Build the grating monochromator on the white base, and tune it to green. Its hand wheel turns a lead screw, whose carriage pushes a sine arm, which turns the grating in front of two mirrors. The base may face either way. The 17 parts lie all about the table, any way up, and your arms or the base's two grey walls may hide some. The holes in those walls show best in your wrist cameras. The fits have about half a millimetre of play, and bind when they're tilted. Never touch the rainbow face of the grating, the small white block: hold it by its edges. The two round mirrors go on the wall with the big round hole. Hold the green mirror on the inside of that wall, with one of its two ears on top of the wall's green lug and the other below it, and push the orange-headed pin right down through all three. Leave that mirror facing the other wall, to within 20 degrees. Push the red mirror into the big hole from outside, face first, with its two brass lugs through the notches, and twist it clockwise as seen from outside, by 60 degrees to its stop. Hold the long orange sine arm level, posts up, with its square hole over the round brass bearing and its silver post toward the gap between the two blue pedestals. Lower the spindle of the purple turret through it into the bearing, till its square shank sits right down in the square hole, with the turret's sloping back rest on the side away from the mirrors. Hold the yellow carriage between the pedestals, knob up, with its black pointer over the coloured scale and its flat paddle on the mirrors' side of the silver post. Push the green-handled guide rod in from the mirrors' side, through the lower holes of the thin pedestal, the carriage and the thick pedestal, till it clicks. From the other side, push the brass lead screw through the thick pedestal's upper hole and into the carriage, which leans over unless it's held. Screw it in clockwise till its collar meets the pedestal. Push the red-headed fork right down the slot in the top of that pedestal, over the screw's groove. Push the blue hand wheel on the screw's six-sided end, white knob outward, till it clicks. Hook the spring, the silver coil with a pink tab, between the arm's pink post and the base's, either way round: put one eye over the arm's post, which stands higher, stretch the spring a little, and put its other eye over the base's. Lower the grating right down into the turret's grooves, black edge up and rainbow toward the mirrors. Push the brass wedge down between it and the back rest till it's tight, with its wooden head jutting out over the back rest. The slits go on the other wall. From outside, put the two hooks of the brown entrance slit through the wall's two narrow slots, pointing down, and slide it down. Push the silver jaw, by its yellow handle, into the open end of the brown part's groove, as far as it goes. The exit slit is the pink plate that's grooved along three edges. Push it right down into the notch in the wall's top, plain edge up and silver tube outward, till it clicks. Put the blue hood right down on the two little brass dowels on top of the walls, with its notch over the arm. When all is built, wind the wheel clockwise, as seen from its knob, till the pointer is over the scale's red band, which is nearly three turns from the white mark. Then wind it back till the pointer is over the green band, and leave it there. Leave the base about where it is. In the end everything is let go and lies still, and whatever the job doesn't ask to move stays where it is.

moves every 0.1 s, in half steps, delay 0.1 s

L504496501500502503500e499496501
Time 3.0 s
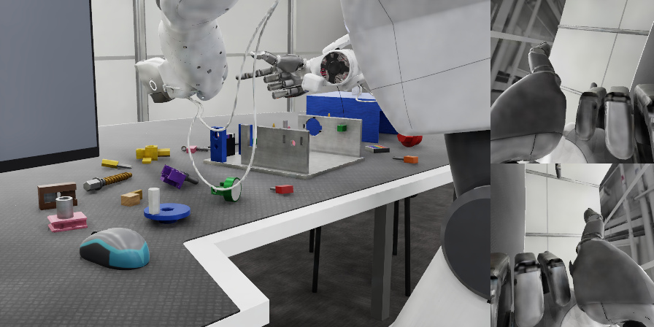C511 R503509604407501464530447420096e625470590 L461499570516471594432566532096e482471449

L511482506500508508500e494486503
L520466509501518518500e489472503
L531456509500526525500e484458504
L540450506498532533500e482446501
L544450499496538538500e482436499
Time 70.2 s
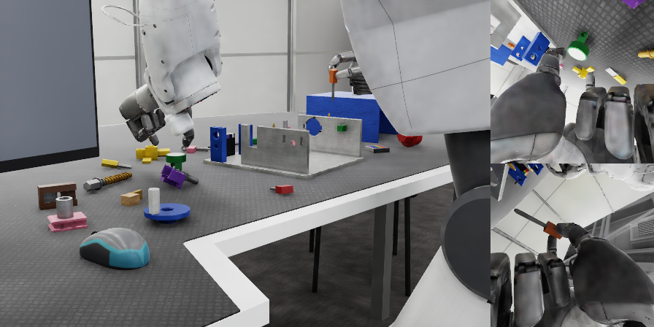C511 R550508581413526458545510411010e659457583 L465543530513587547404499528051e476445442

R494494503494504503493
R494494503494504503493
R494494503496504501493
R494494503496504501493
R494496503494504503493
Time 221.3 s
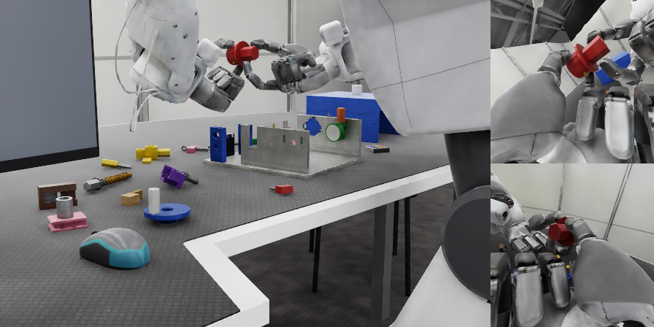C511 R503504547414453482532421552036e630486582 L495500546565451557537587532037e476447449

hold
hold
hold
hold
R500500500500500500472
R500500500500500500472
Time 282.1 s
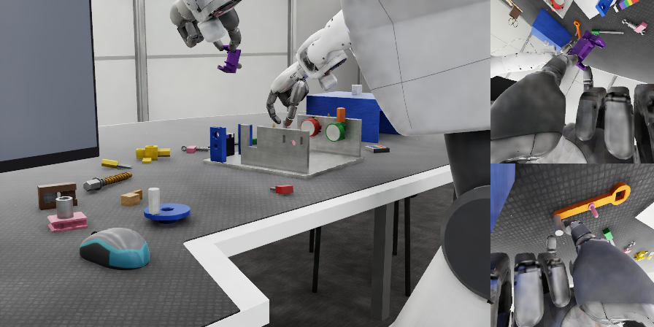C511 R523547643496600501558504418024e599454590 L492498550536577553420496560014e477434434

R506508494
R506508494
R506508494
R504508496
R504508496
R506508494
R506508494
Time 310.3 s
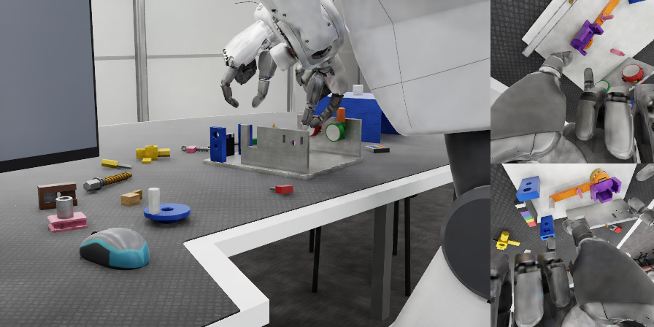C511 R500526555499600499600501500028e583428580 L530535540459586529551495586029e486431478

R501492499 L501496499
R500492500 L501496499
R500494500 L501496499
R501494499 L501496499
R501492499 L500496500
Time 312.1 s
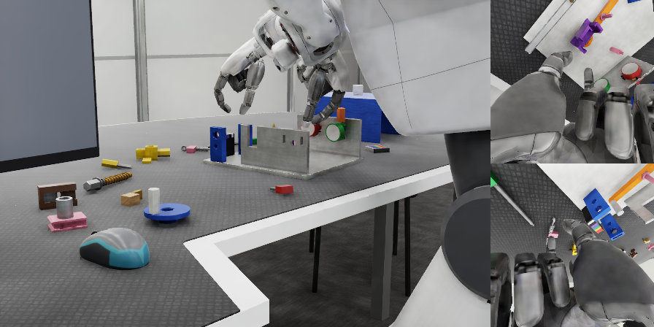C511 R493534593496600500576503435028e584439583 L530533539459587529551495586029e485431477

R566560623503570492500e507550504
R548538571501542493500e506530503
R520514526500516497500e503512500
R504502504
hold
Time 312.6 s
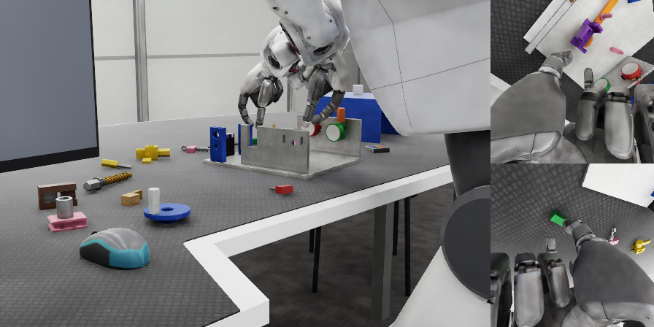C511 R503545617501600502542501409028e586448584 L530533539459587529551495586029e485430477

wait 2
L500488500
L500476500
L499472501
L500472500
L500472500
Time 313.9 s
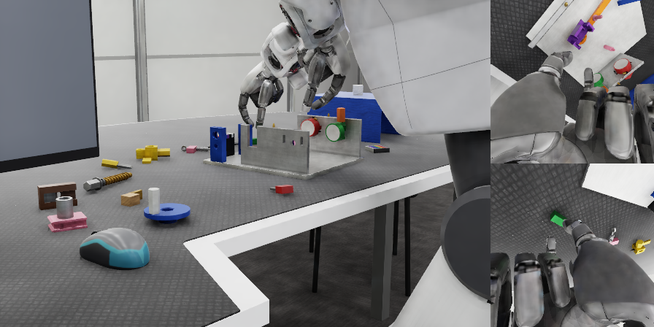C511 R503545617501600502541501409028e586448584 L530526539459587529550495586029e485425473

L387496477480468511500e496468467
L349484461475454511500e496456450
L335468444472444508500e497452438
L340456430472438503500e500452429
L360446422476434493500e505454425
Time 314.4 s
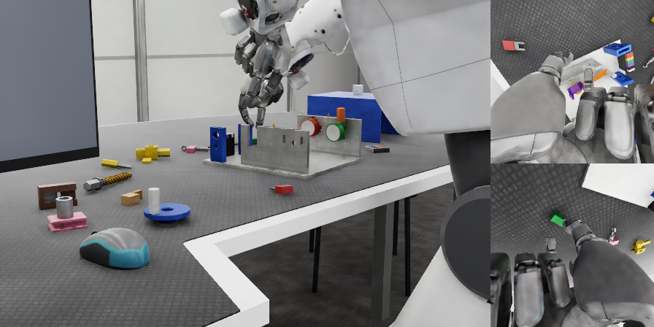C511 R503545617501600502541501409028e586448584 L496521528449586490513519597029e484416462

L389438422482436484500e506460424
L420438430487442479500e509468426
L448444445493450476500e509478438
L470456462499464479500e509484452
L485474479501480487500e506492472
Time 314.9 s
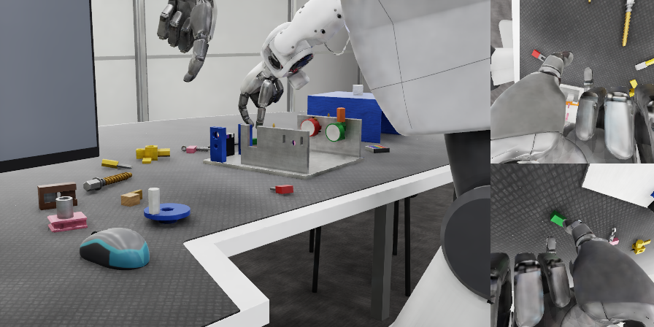C511 R503545617501600502541501409028e586448584 L474506511479588458468535588029e486407445

L494490491501492496500e503498489
hold
hold
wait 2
L496498496499494496500e500500497
L487496482501478484500e500502486
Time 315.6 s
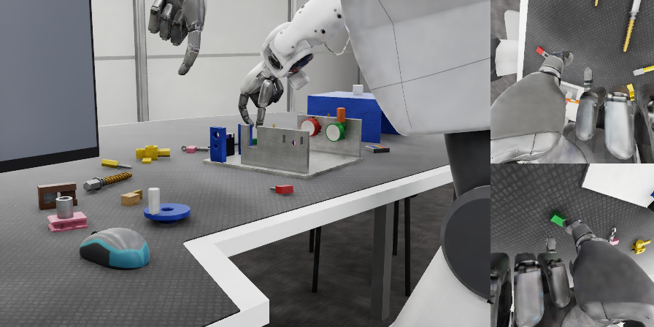C511 R503545617501600502541501409028e586448584 L473504509486589457464536586029e486406441

L477492469504460470500e500504469
L472484466510448459500e499510456
L469474466517440452500e502512448
L462464473524438451500e502514445
L456458481530442453500e502518448
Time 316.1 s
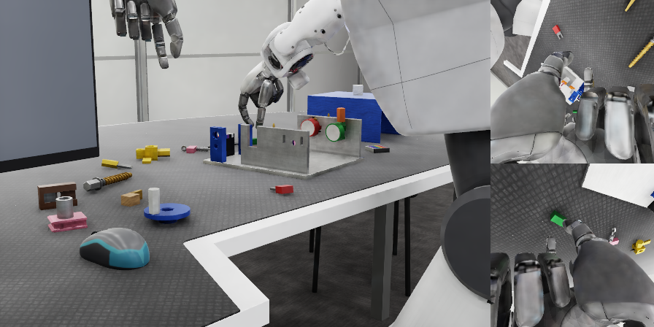C511 R503545617501600502541501409028e586448584 L467500501535589471443545569029e487408432

L456458487530448459500e503518455
L462464490526460469500e503516466
L473478493517478483500e501510479
L489492497509492494500e500504492
hold
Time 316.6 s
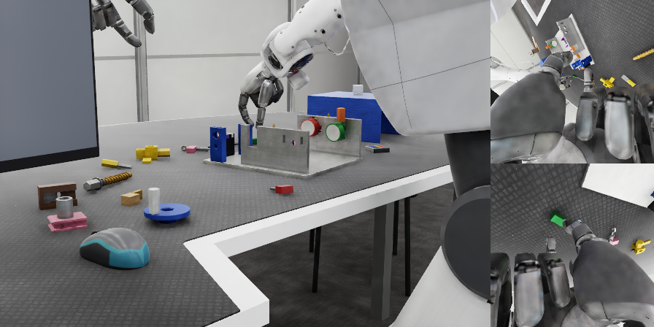C511 R503545617501600502541501409028e586448584 L458491498563578506434549557029e487412422

hold
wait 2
R500508500
R499514499499498501500
R497516497
R499512499
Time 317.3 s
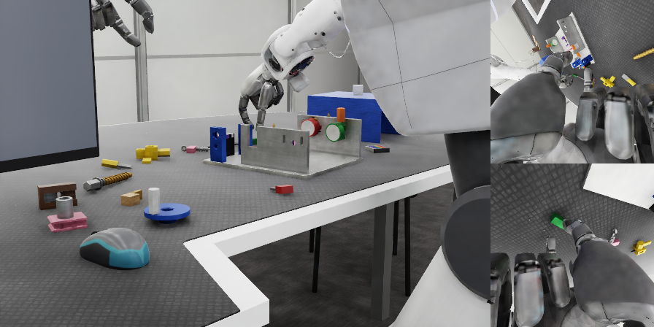C511 R503547617501600501541501409028e585450584 L458491498563577507434548557029e487412422

R499512499
R499512499497498500500e486500491
R499512496e484496490
R496506499
R499508499
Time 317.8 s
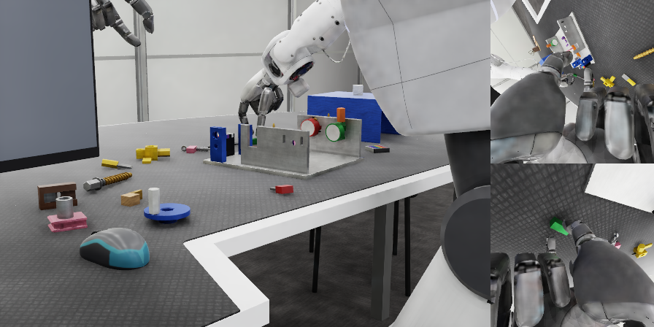C511 R503550617501600500542500409028e583451583 L458491498563577507434548557029e487412422

R499508499
R499508499
R500508497
R500508497
R499508499
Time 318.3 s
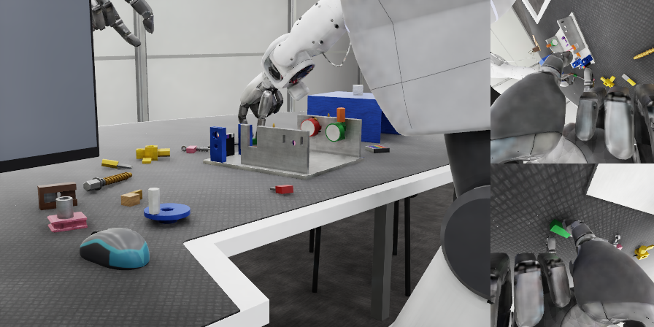C511 R503552617501600500542500409028e582452582 L458491498563577507434548557029e487412422

R499506499
R499506499e489496491
R500508500e486496491
R499506499
R499506499
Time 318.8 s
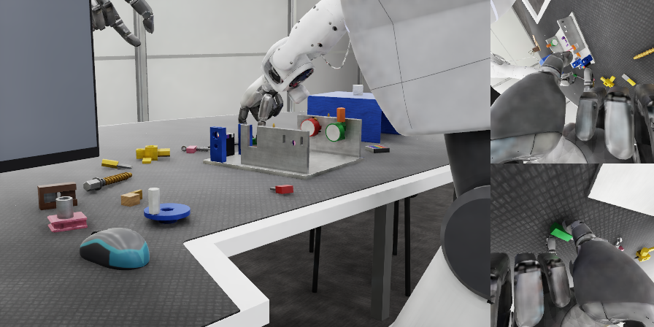C511 R503554617501600500542500409028e581453581 L458491498563577507434548557029e487412422

R499506499
R499504499
hold
hold
hold
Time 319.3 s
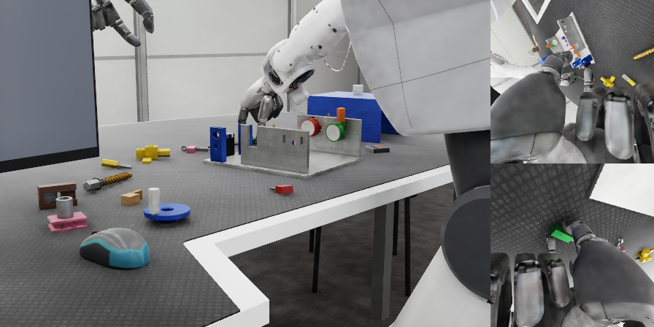C511 R503554617501600500542500409028e580454580 L458491498563577507434548557029e487412422

R500500497499500501476
R501500499499500501476
R501500501500500500493
hold
hold
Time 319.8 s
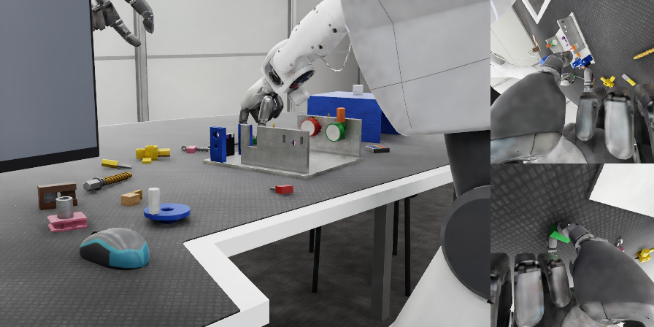C511 R503555617500600500542499409012e580454581 L458491498563577507434548557029e487412422

hold
R500502500
R500506500
R500504500
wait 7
R500490497
R500478497
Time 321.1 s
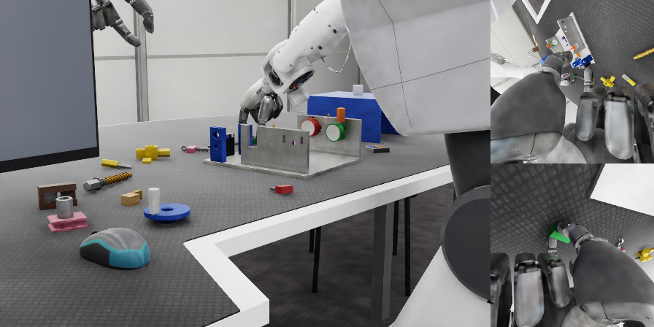C511 R503555617500600500542499409012e580454581 L458491498563577507434548557029e487412422

R499470504
R500470506
R500474506
R499474504
R500470503
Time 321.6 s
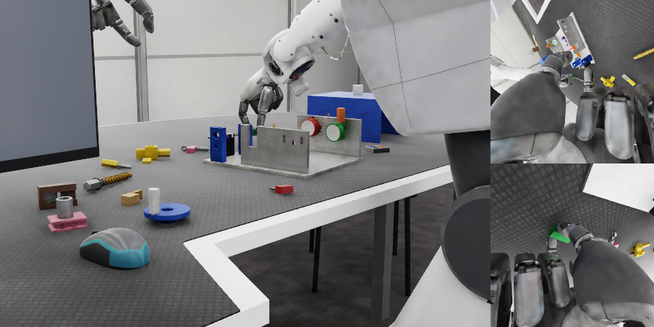C511 R503548616501600499543499410012e582448582 L458491498563577507434548557029e487412422

R500468503e497466497
R499470504e494466494
R496474501
R499486501
R500494503
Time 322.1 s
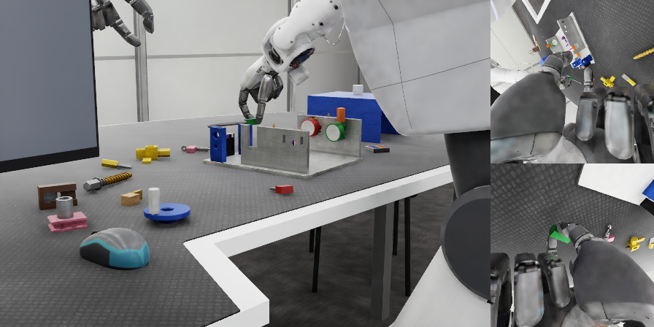C511 R503542616501600499543499410012e582442582 L458491498563577507434548557029e487412422

hold
R500498503
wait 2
R499500499500496500491e501500501
R499500493494488497491e504504504
R500500486487478493491e508508506
R507500482483470489491e511510509
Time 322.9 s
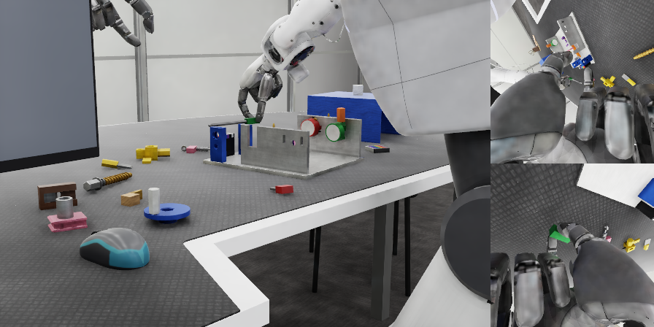C511 R503542615502600497548496412012e582442582 L458491498563577507434548557029e487412422

R517498480480466483491e516512510
R531496480477468480491e517514511
R542492483473472479491e518514513
R552488487473476479491e518514510
R557486492476482479491e517512509
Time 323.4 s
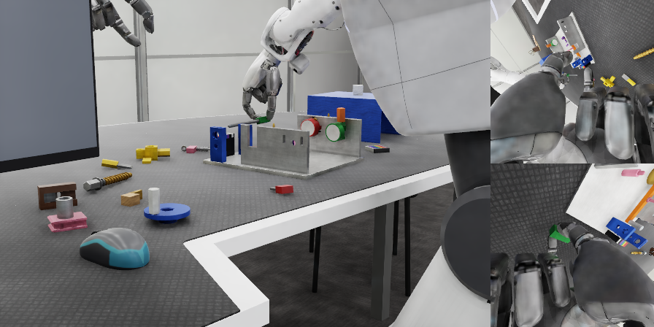C511 R511540610523595479567469433012e586445585 L458491498563577507434548557029e487412422

R554486495477488480491e513512507
R541488496482492484491e510510504
R525492497490496490491e506506503
R510496499e504502501
hold
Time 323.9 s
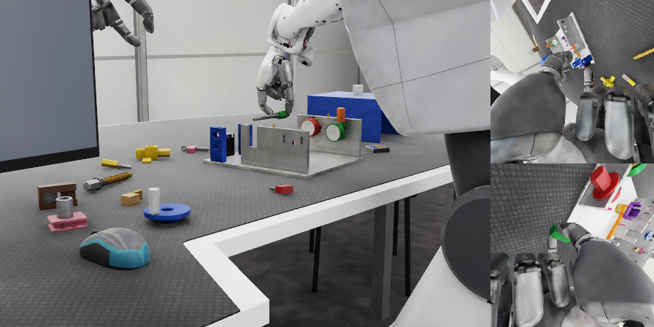C511 R521537608537587468567451444012e589447586 L458491498563577507434548557029e487412422

hold
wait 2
L499502499497502503500e499498504
L493512499490506510500e497496514
L483526497482510518500e493496527
L475538497474516525500e491496540
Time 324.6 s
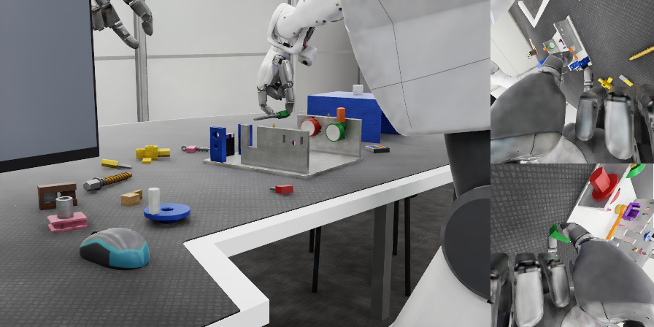C511 R521537608538587468567450445012e590447587 L457493498559581502433548557029e487411425

L466544500469520534500e489496551
L459548507465526541500e488498562
L453548518464532547500e487504572
L452546534467536549500e488510579
L455544554472542551500e488518585
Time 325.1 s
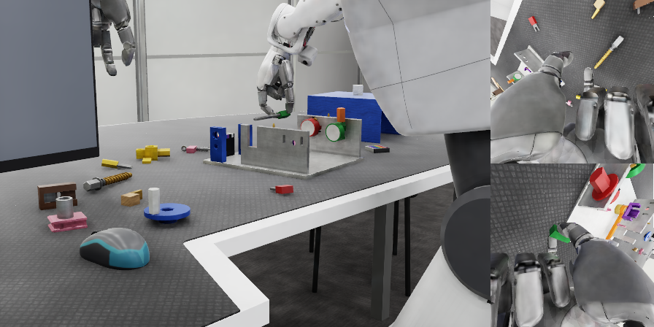C511 R521537608538587468567450445012e590447587 L446505501523591466430540560029e484412440

L462542575474546551500e491528590
L474542596480548551500e495538592
L491540616487550549500e500544591
L511540630494550545500e504550586
L533540639501550538500e510556581
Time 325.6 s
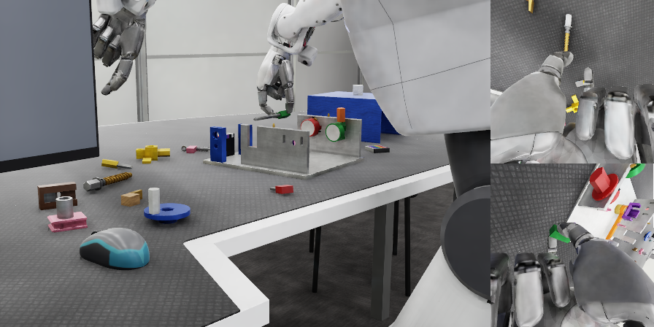C511 R521537608538587468567450445012e590447587 L439515525461580454446521582029e483421463

L552538640507548533500e514558574
L566534635511542528500e517556565
L576528622514538523500e520554557
L577524604513534516500e520548545
L568518582511526511500e518540535
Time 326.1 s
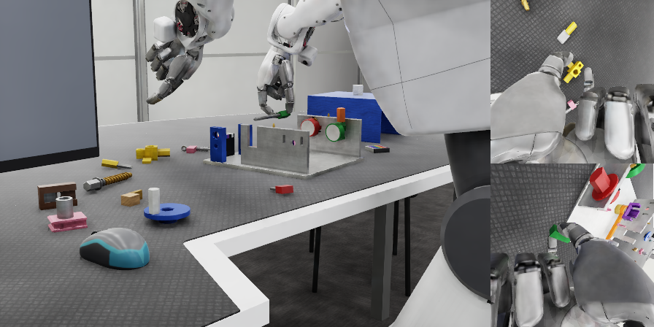C511 R521537608538587468567450445012e590447587 L453524559428567483479502598029e486434480

L554512560510518510500e514530526
L532506535506510506500e510518516
L513502513e504506507
L503500503
hold
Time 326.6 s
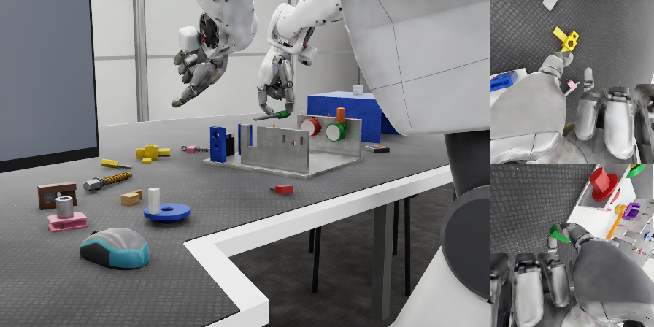C511 R521537608538587468567450445012e590447587 L462526570423564495490496599029e489441485

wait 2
L497528503e504520507
L496588504e515562521
L503630500e528592528
L511608497e527576521
L510546499e513532507
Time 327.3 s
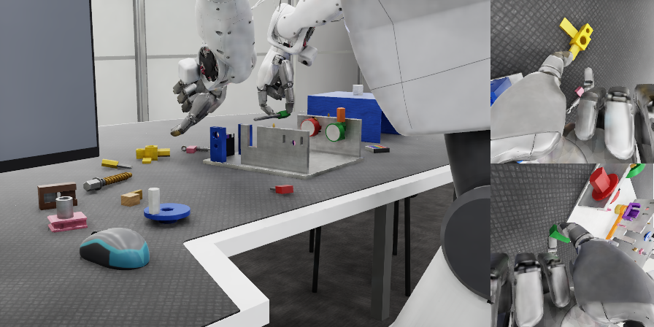C511 R521537608538587468567450445012e590447587 L462544570423564495490496599029e492452489

L503508500
hold
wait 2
L493504501
L487508501
L489512500
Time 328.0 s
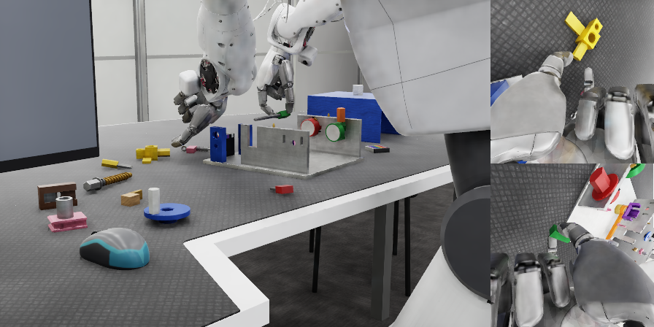C511 R521537608538587468567450445012e590447587 L461548570423564495490496599029e494456490

L490510499
L493508499
L493508499
L493508499
L493508501
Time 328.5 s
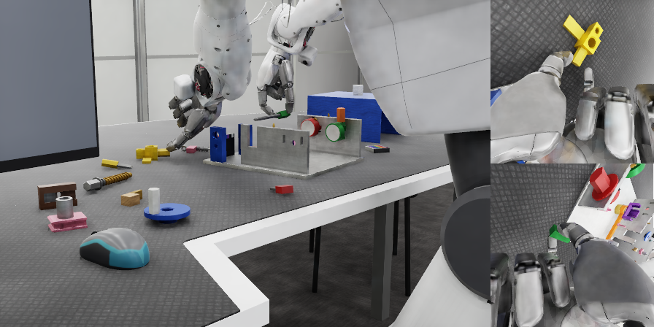C511 R521537608538587468567450445012e590447587 L458550569423564495490496599029e495458490

L494508500
L496506499497502500500
L497504500
L496504501
L496506499
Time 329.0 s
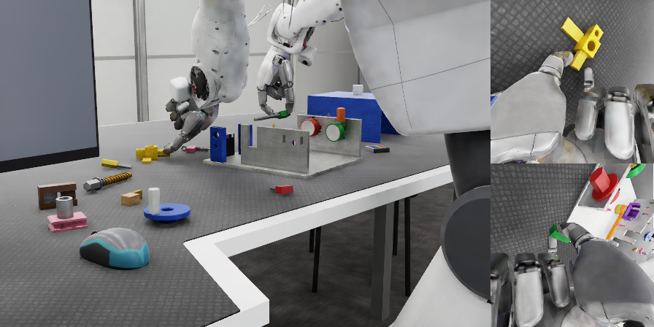C511 R521537608538587468567450445012e590447587 L457551570423563495491497600029e495460490

L496506499
L494506500
L497504500
L499504499
L497506500
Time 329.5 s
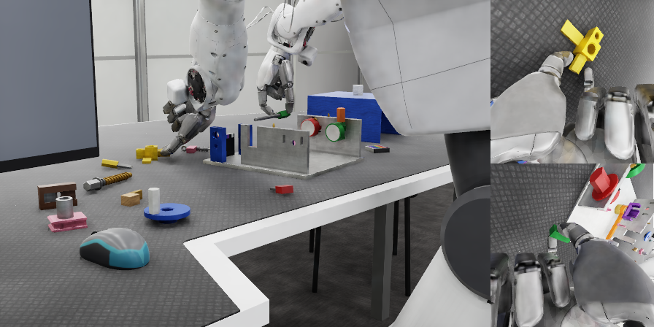C511 R521537608538587468567450445012e590447587 L455552569423563495491497600029e496461490

L494508500
L494508500
L499504499
hold
hold
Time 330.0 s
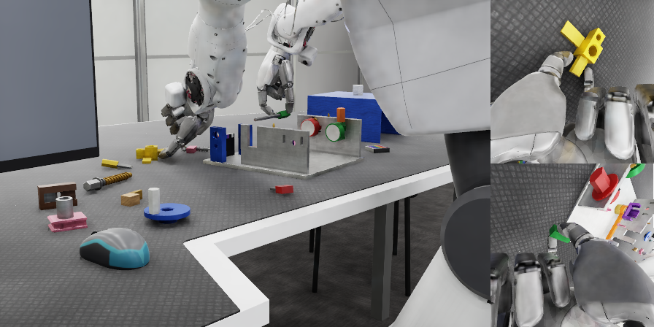C511 R521537608538587468567450445012e590447587 L455554569423564495491497600029e496462490

hold
hold
L499500501500498500475
L499500501500498500475
L503502500500500500493
hold
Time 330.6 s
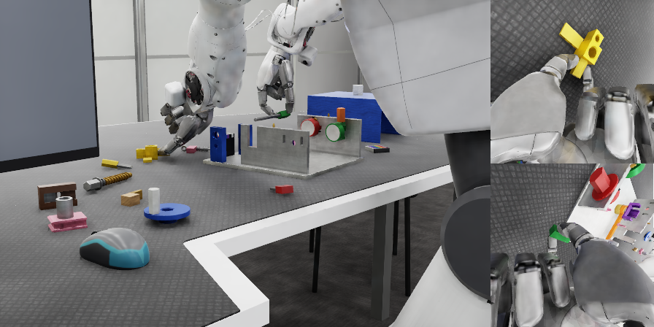C511 R521537608538587468567450445012e590447587 L454554569423563495491497600012e496462490

hold
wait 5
R503490494503502503491 L500488500
R506480489507504504491 L501476499
R506474492507504504491 L497468500
R503482494506502503491 L496476501
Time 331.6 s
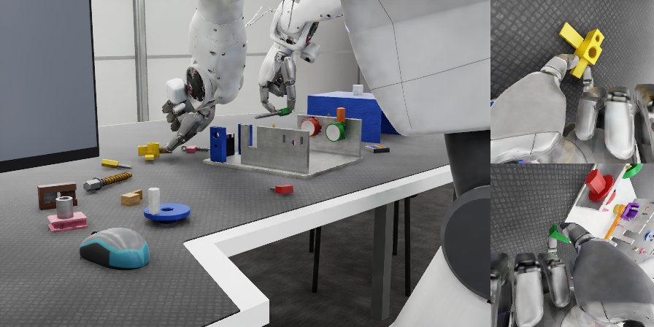C511 R522535607536588470567453442012e593443588 L455551569423564494491498600012e495460490

R497488494 L500476500503500497490
R496490490503502503491 L504472499503498494490
R494490489 L501468499503498494490
R494490489503502503491 L506470500503498494490
R496490487 L504470499503498494490
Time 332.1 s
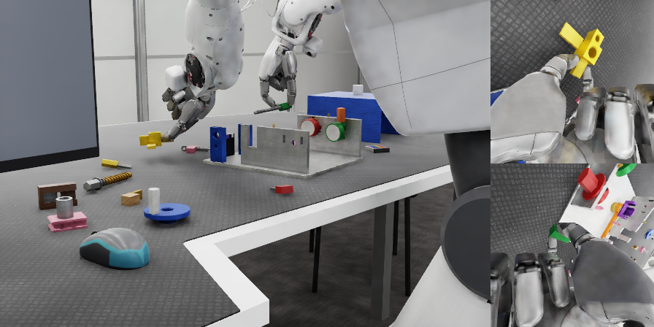C511 R522532604533590472567456440012e596440589 L456545568426567495490497599012e491454487

R496490490504502501491 L504470499503498494490
R494492491 L503472497503498494490
R496494496 L506474497504498493490
L508472497503498492490
L508472497504498490490
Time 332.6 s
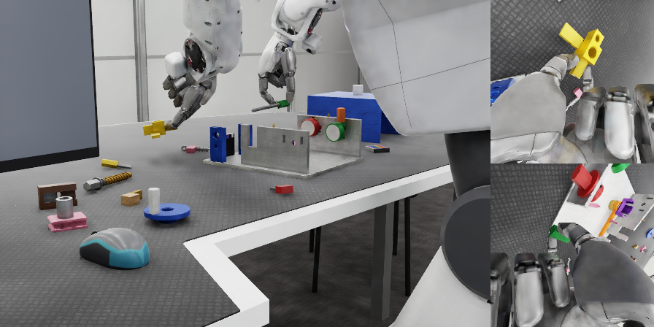C511 R521530602532591473567458439012e597438590 L459539568431572495488495599012e488448484

L508472497504498490490
L511472497504498490490
L511472497506498492490
L508476497504498493490
L508476497504496490490
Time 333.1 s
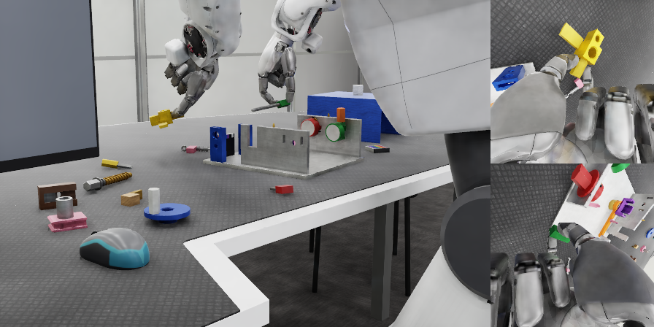C511 R521530602532591473567458439012e597438590 L462532566438579497486493599012e485444479

L514476497506496489490
L514476497507496487490
L514476497506496486490
L514478497506496489490
L517480497507494487490
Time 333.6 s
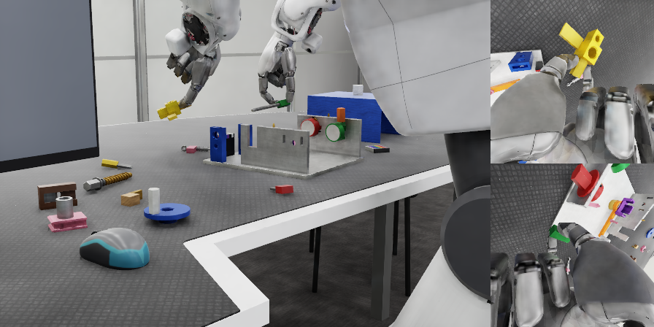C511 R521530602532591473567458439012e597438590 L467527565448586498481491598012e483441474

L520482497509494483490
L518482499509494483490
L518484499509494486490
L520486500510494484490
L521488499510492482490
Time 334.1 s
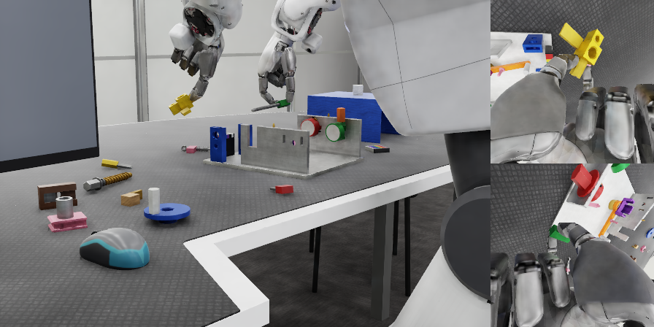C511 R521530602532591473567458439012e597438590 L473523565462592502474487596012e481440469

L523490497510492482490
L514494500507494487490
L514496500509494486490
L521494501511492480490
L523496500511490480490
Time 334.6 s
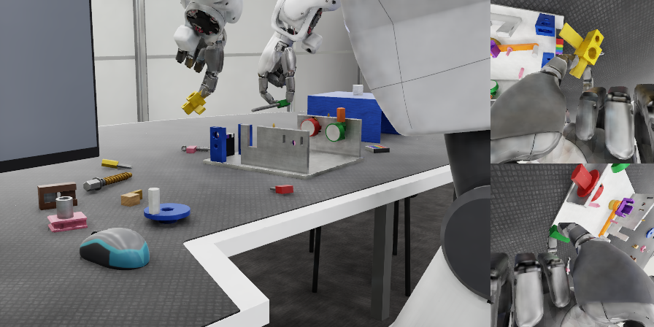C511 R521530602532591473567458439012e597438590 L479522564477597508466485593012e479442464

L523496500511490480490
L524498501513488479490
L517498503511490483490
L516500501511490483490
L517498503511488480490
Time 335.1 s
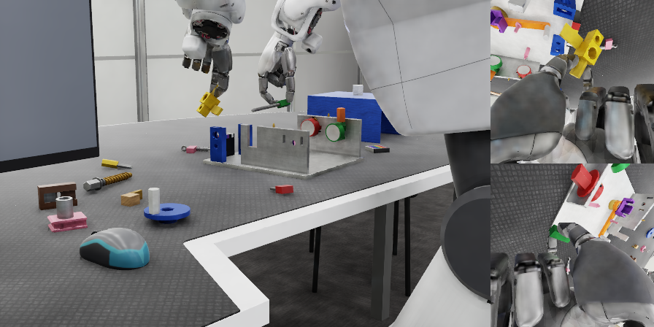C511 R521530602532591473567458439012e597438590 L485522564494598517455483587012e478447460

L516500501510488482490
L513500501511488483490e499526482
L513502501513488482490e500528480
L511504500511490483490
L506502500507494490490
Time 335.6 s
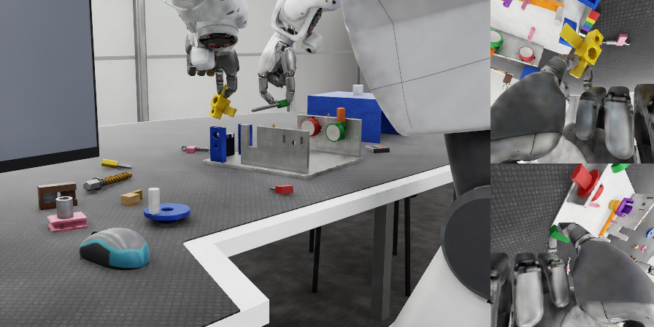C511 R521530602532591473567458439012e597438590 L490523565511595528442483580012e478453455

L504502501507492490490
L506502503509488486490
L507504501510488484490
L504502501509492489490
L503502500507490487490
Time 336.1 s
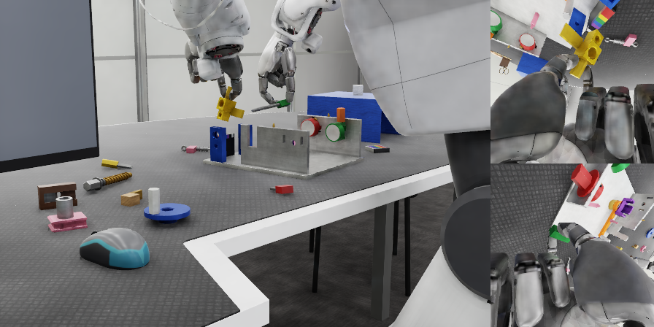C511 R521530602532591473567458439012e597438590 L492524565519592535435485574012e478456453

L504500501510488484490
L504504499511486483490
L501502499507490490490
L500498500509488486490
L500492500513482479490
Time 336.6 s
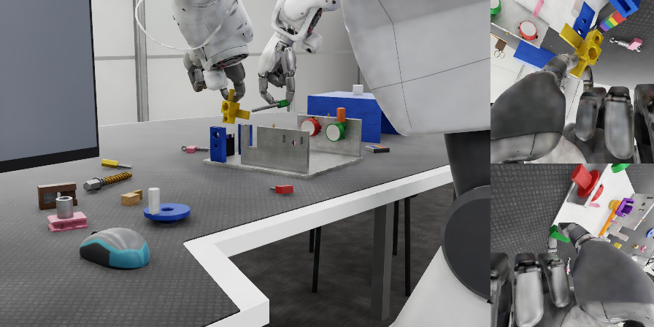C511 R521530602532591473567458439012e597438590 L494524565527586544426489566012e479460450

L500496497509488486490
L499500499504494493490
L499504501506494494490
L497506500504494496490
L499506499503496494490
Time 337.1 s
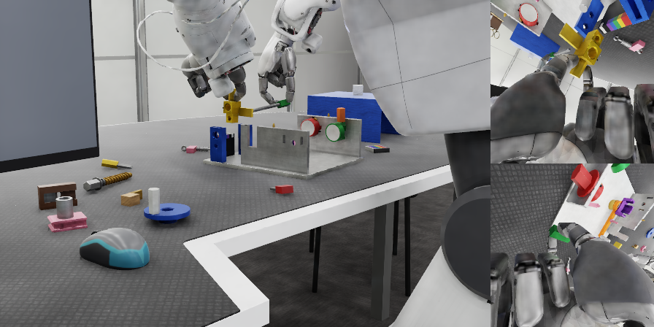C511 R521530602532591473567458439012e597438590 L494524565531579552419493559012e479463448

L497506500503496494490
L497504500
hold
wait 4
R500512497 L511500503
R497522494499500501491 L523500506497498500490
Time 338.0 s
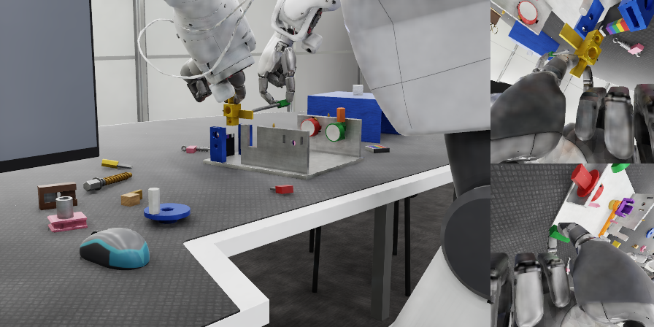C511 R521530602532591473567458439012e597438590 L495526565532578554418495557012e480464448

R499518496 L518500504
R497516494499498501491 L507512501
R496522493497498503491 L500524500
R497518494 L500520500
R499516496 L500516500
